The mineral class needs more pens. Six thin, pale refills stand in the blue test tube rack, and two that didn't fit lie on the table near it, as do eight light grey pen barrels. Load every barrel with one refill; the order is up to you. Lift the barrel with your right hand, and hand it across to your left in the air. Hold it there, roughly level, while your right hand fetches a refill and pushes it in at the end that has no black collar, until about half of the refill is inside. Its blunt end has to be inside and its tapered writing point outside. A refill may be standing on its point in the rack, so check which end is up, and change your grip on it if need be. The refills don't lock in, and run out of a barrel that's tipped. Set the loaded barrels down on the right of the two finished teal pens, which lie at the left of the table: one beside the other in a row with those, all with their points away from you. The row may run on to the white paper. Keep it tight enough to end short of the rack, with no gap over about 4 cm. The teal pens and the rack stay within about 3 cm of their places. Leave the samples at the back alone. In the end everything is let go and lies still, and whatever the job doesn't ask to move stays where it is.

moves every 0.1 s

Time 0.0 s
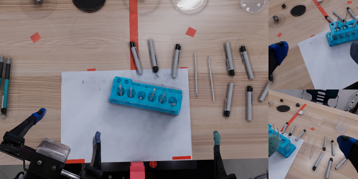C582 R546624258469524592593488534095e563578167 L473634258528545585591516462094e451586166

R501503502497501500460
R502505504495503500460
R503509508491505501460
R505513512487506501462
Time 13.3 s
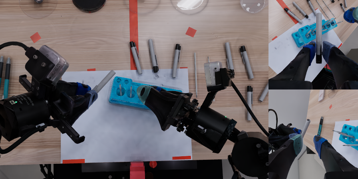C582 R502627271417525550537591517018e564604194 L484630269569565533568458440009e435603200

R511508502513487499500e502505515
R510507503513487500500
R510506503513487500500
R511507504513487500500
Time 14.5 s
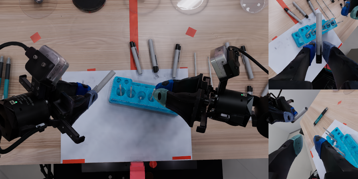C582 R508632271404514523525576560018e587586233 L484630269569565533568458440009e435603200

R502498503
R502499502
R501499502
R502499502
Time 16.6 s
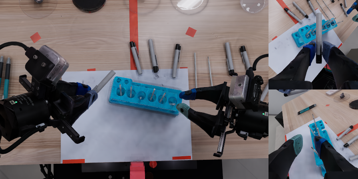C582 R520639266405520526531530590018e589586224 L484630269569565533568458440009e435603200

R516514493517499491500
R515514494516499492500
R509510495510500495500
R506510496506500496500
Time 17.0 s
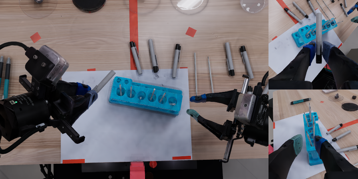C582 R525643265407523529532510594018e589586223 L484630269569565533568458440009e435603200

R504511496507499497500
R504512497507499497500e495509493
R501510496505499497500e495509492
R502506499504501498500
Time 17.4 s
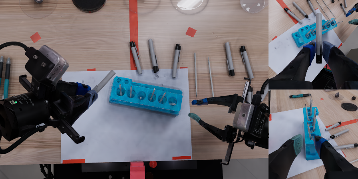C582 R527647264408525529530499595018e588589221 L484630269569565533568458440009e435603200

R502507498504500499500
R501508498505500499500
R501509498504500498500
R500506498
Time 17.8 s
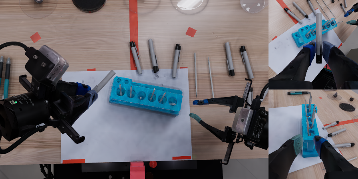C582 R528649264408524531530492595018e587590221 L484630269569565533568458440009e435603200

R500502498
R499501498
R499501498
R500501498
R499501498
hold
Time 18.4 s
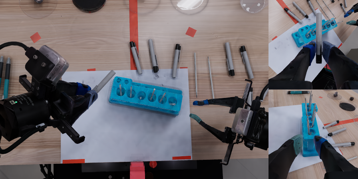C582 R528649264408525531530492595018e587590221 L484630269569565533568458440009e435603200

hold
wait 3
R496501502501500500500
R491503503
R484505505501500499500
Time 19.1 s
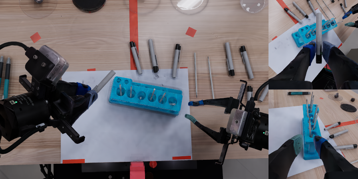C582 R525650263408524531530492595018e586592221 L484630269569565533568458440009e435603200

R481505507502500498500
R483503507
R487501507
R494501505501500500482
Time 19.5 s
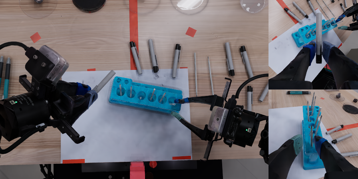C582 R519652265408524531529490595012e583594222 L484630269569565533568458440009e435603200

R498500504501500500482
R501500503500500499495
R501500502
R501492502
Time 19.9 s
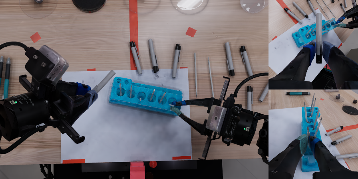C582 R518651265408525531529490595002e584594222 L484630269569565533568458440009e435603200

R501483502
R501468501
R500458500
R499457499
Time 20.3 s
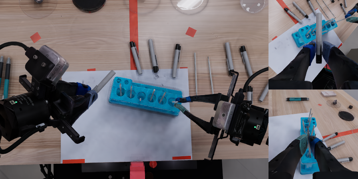C582 R519641266409526531530490595002e589588221 L484630269569565533568458440009e435603200

R498461499
R496469512493503503498e506490496
R493474524487506505498e500499501
R492477529485507506498
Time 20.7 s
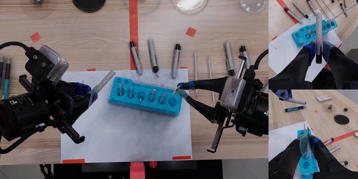C582 R517628272410527534536504593002e592583220 L484630269569565533568458440009e435603200

R490478529485506506498
R492481528485507506498
R493485524485506506498
R494491518485506505498
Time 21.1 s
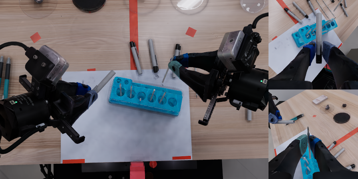C582 R514622282411529536544530585002e590585224 L484630269569565533568458440009e435603200

R496495516485507505498
R498499513484507505498
R498502511484507506498
R498503510484508505498
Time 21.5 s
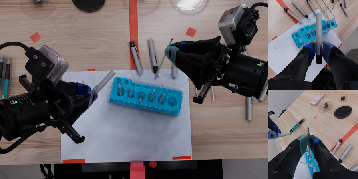C582 R513623287413531539550553569002e588587226 L484630269569565533568458440009e435603200

R498503509484508505498
R498502509484507506498
R498504509483507505498
R499503510483508506498
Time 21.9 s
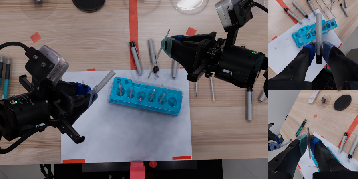C582 R511624290415535539552568552002e585592226 L484630269569565533568458440009e435603200

R500503509483509507498
R500505508483509506498
R499502509483508507498e471521496
R498503508482508507498e473518500
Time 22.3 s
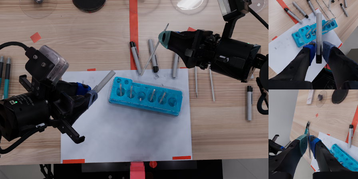C582 R511626293417539539550582526002e573603222 L484630269569565533568458440009e435603200

R499503510483509506498
R499504509483508506498
R499502510484507506498
R498501510484508506498
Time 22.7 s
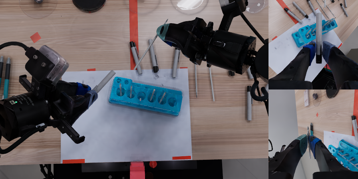C582 R510629297419544538545589494002e565607224 L484630269569565533568458440009e435603200

R498501510484508506498
R496501508485507506498e479506508
R496500507486507506498e478506506
R495499501492504504498
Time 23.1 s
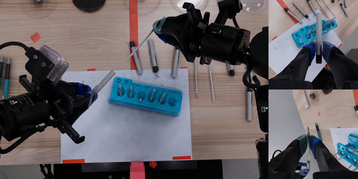C582 R508630299419546537537588470002e557609226 L484630269569565533568458440009e435603200

R495498498
R495498496
R495499494e483505494
R495500494e479505493
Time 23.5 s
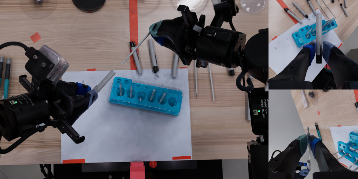C582 R507631297420548536538587469002e554610224 L484630269569565533568458440009e435603200

R495497496
R498498498
hold
hold
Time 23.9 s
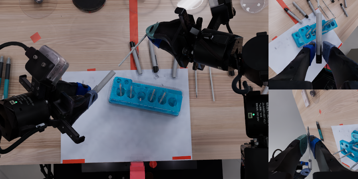C582 R505630296419546536537588469002e551611223 L484630269569565533568458440009e435603200

hold
R498499496
R495499494
R495500494
R496500495e490502495
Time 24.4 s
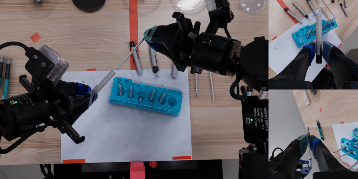C582 R504630294419546536537588469002e550611221 L484630269569565533568458440009e435603200

R496500495e489502495
R495498495
R495499495
R495500496
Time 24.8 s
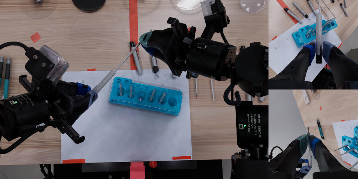C582 R502630292419546537536588469002e548612219 L484630269569565533568458440009e435603200

R498500498
hold
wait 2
R495500495
R491500491
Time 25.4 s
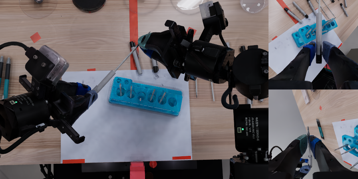C582 R501630291419546537536588469002e547612217 L484630269569565533568458440009e435603200

R485500485
R483500482
R484499483
R488499487
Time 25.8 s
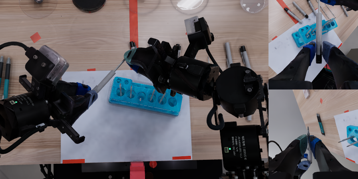C582 R495630284419546536536588469002e545612212 L484630269569565533568458440009e435603200

R494500494500500500518
R498500497499500500518e506500498
R508496499500500500512e511500499
R516493497
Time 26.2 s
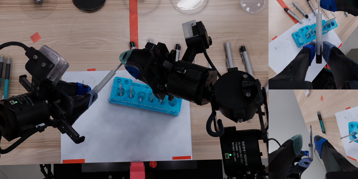C582 R496629283419546536536588469019e546612211 L484630269569565533568458440009e435603199

R527495495501500497505 L495502500500498501492
R534498493501500494505 L490505500501496502492
R533499494501500493500 L489505500501496503492
R530506492502499490500 L482508499501493504492
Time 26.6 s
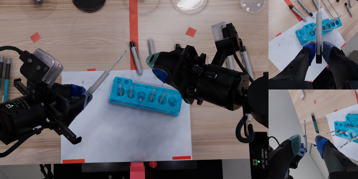C582 R508628281423552537543585471023e553611208 L480632269565566537572461443009e436602197

R531513490503498487500e513496490 L473511500502490506492
R526513491502498488500e510496491 L475512499501491505492
R525513492502498488500 L474512499502491506492
R528515491503497486500 L468514499502488507492
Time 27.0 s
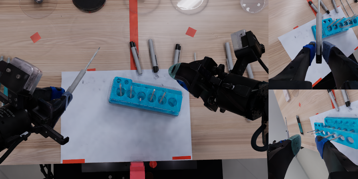C582 R519634277432563537559577476023e559609205 L470636269553569548583469453009e436600190

R526514491502498488500 L471514498501489506492
R525513491502498488500 L470514498501489506492
R528515491503498486500 L467515499502488506492
R526513493503499487500 L470515499501489505492
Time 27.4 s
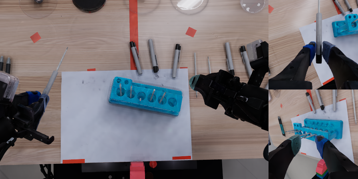C582 R528639274442572538571568480023e563607201 L459640269540571557591477464009e438598185

R526513492503499487500 L471515498501489506492
R529515491503498486500 L467515499502487507492
R526514491502498488500 L470515498501488505492
R525513492502498488500 L472518498501489505492
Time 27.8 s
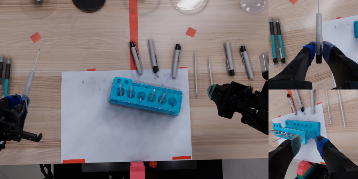C582 R540645271456580540583553485023e567603196 L446647268523572565597487480009e441598182

R527515492502498486500 L471522499502488506492
R526514492502498487500 L472523498501489506492
R525515491502498488500 L477526498501490505492
R526516491502498486500 L480529501502490505492
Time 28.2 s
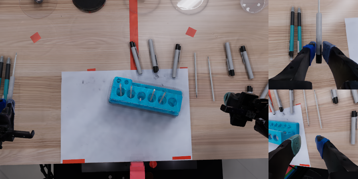C582 R550650269471585543592537489023e570600192 L435656267507572569600496495009e444600182

R523515492502499488500 L485528500501492504492
R521515492502498487500 L489521500501494502492
R521517492502498486500 L492516501501495502492
R516515493501498489500 L495512501500497502492
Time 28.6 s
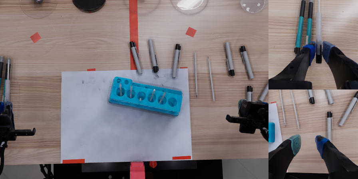C582 R560656267487587547598519492023e571598189 L431664267498571570600500503009e446602184

R513513493501498491500 L498506501
R511511495501498492500 L499501502
R509510495500498493500 L500500502
R508508497500499494500
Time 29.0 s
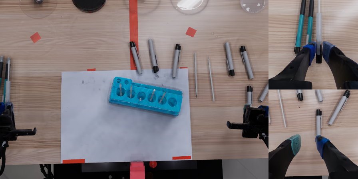C582 R564660265495587548600508495023e571597188 L431665267497571570600500503009e446603185

R507507497500499495500
R504505498
R504504498500500497500
R505505498501499496500
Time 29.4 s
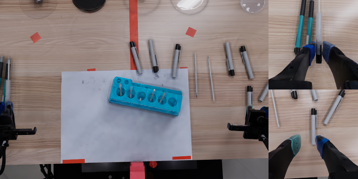C582 R566662265499587549600504495023e571597188 L431665267497571570600500503009e446603185

R506506497501499496500
R504505497
R502503498
hold
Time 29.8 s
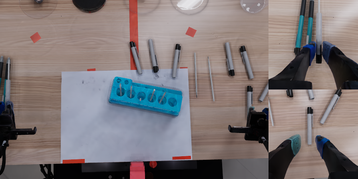C582 R568663264502587550600500496023e571597188 L431665267497571570600501503009e447603185

hold
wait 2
R499509499 L502507500
R498518499 L505514500
R498523499 L506518499
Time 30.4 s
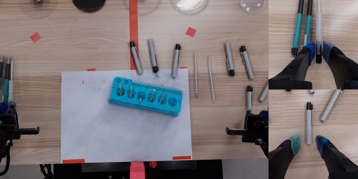C582 R568667263502587549600500496023e570598188 L431668267497571570600501503009e447604186

R499522501 L504518499
R500515501500500499494 L501513500
R499507502500500500494 L501508500
R499502503501500500479 L501503500500499499514
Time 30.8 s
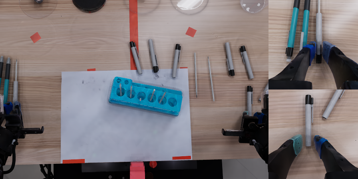C582 R567673262503587549600499497018e568600190 L432673268497571571600501503009e448605189

R499500503501500500482 L501502498
R499500503500500500492 L501501498
R499500502500501501492 L500501498499500500492
R499490502501500500492 L500493498499500500491
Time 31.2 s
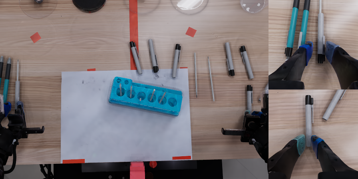C582 R567673263502587550600499497009e569600190 L433673268497571570600500504016e448605188

R499481502 L500485499500500500494
R497478502504494499492 L502472500501501499516
R497479502506489498492 L504465500500502499517
R497485500505490498492 L503468501501503500510
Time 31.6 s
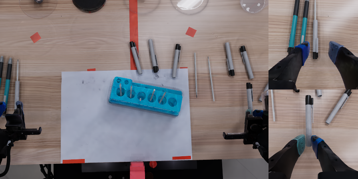C582 R565666263498584554600498506009e571596187 L434663267500572570600498502029e447603184

R497486501505489497492 L513473502500507497500
R496484502506487497492 L524476500498511495500
R496485502506488497492 L523477502499510496500
R496485501507488497492 L524479501499511495500
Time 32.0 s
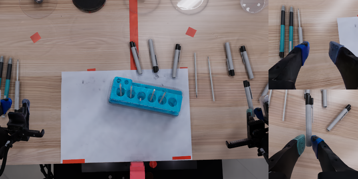C582 R563660264491579560597493522009e575592186 L443655268513573567599491490029e445600182

R495483501507486497492 L529479500498513493500
R496486501505489497492 L524483501499511495500
R496486502506489497492 L525483501499511495500
R494484501507486497492 L530481500498513494500
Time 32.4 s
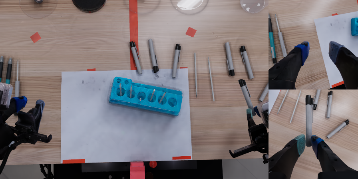C582 R561654264483574565591487539009e579587185 L453648267530574561595481476029e442600183

R496486501506489497492 L526481503500511495500
R494487502506489497492 L526482503500511495500
R491486503507486497492 L530481502499513494500
R492489503505488498492 L525482503500511495500
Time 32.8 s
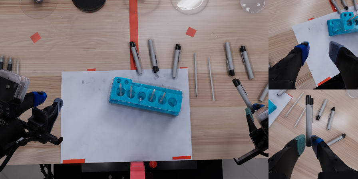C582 R558649265474569568583480552009e582583185 L464642268545572553588473462029e439600187

R491490503505489498492 L525481503500511495500
R487489505507487497492 L530480501498513493500
R488491504506488497492 L526482502500511494500
R484493506506487497492 L525482502500511495500
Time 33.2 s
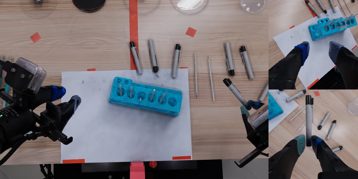C582 R554646266465565568572472563009e584582187 L475636268559568543579464450029e437602192

R479491509508484497492 L529481501498513494500
R485493508506489499492 L519485503500509496500
R485494508506489498492 L512490502501506498500
R479493510508484496492 L512492500499505498500
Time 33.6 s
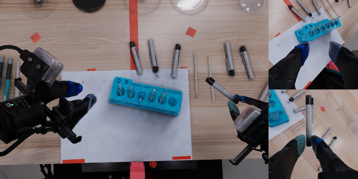C582 R546643269454559566557463573009e586583191 L482631269567565535570458442029e436603198

R476491512510482497492 L508493501500503498500
R477491512510483497492 L503496501
R477491511509482496492
R476490512510482496492
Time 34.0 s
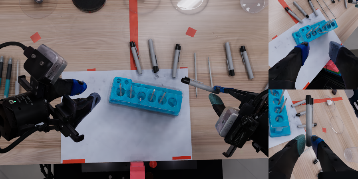C582 R535640273440553560535450579009e587586198 L484630269569565534569457441029e436603200

R476490513510482496492
R476491512509482496492
R477491512510483496492
R477491512510483497492
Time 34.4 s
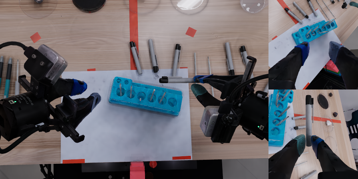C582 R527637276430551551514440579009e587590205 L484629269569564534569458441029e436603200

R476491512510482497492
R476490513510483497492
R476490512509483497492
R476490512509482496492
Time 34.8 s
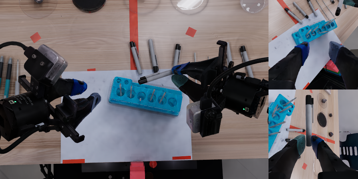C582 R515634279420548536488429569009e584594216 L484629269569564534569458441029e436603200

R476490513510483496492
R476490513510483497492
R476491511510482497492
R477491512510482496492
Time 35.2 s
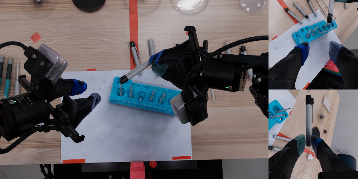C582 R507632282415548522470422555009e580596226 L484629269569564534569458441029e436603200

R472491507509484497492
R469491501509485497492
R480494498505490498492
R486496493502497500492
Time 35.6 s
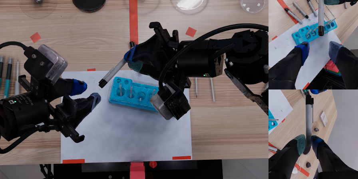C582 R496629283414550511458418539009e575597235 L484629269569564534569458441029e436603200

R487499489
R484499484500498500492e500500500
R486499487e500499502
R491498492
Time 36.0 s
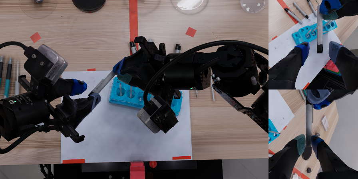C582 R491629277414551509456419539009e575598235 L484629269569564534569458441029e436603200

R493497495
R493498494
R493499493
R494500493
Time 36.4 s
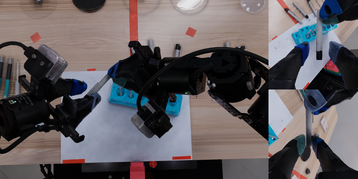C582 R489629276414550510457418538009e574598235 L484629269569564534569458441029e436603200

R494499494e502497503
R494500494e503496504
R497498498
R500498501
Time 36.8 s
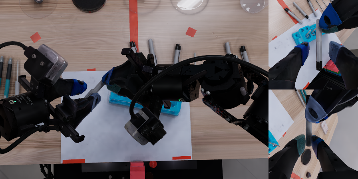C582 R486629273414550509457419539009e574598235 L484629269569564534569458441029e436603200

R501498502
R501499502
R501498502
R501498502
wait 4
